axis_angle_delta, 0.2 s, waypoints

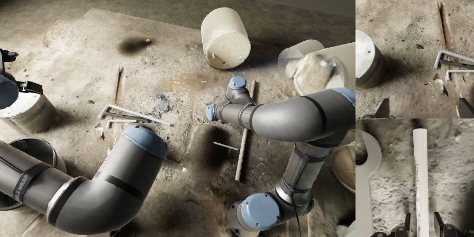R 528 -285 19, 1 2 -100, -95 32 0, 33. L 375 534 435, 48 1 -88, 0 -100 -2, 88. Camera -124 4 996, 56 -2 -83, -1 -100 1

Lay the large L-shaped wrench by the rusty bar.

right position: 0.1 1.4 4.6; rotation: -0.27 0.92 0.27 0.1; gripper: 3.3
